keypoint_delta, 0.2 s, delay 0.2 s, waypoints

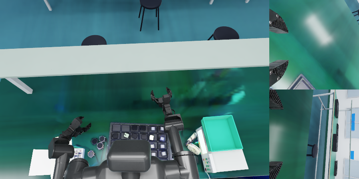R 184 1229 571, -18 28 94, 98 -4 20, 105. L -360 1238 311, 31 73 60, 77 18 -62, 60. Camera 1410, 0 91 42, 100 1 0

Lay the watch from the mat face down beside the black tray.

L521501405467538423528533458
